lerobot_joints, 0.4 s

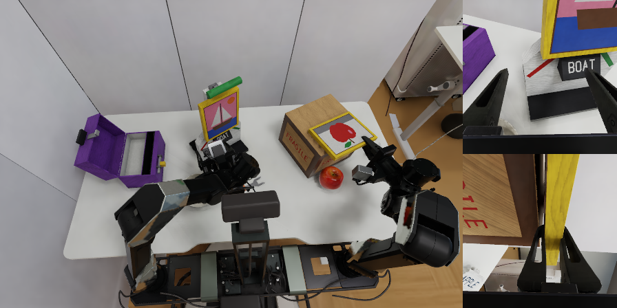R joints -32 86 -16 -67 50 -90, 326 -381 181, 95 31 -6, 7 0 100, 16. L joints -58 111 -70 5 74 -46, 341 103 161, 91 34 -25, 36 -93 3, 88. Camera -85 49 829, 52 -1 -86, -5 -100 -2
{"right_j1.pos": -32.5, "right_j2.pos": 86.5, "right_j3.pos": -15.6, "right_j4.pos": -67.1, "right_j5.pos": 50.3, "right_j6.pos": -90.3, "right_grip.pos": 17, "left_j1.pos": -58.5, "left_j2.pos": 111.2, "left_j3.pos": -69.7, "left_j4.pos": 4.7, "left_j5.pos": 73.9, "left_j6.pos": -45.9, "left_grip.pos": 91}

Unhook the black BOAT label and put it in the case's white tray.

{"right_j1.pos": -20.4, "right_j2.pos": 72.3, "right_j3.pos": -22.9, "right_j4.pos": -48.5, "right_j5.pos": 33.8, "right_j6.pos": -54.2, "right_grip.pos": 0, "left_j1.pos": -58.4, "left_j2.pos": 126.6, "left_j3.pos": -84.2, "left_j4.pos": 4.1, "left_j5.pos": 76.4, "left_j6.pos": -44.3, "left_grip.pos": 91}
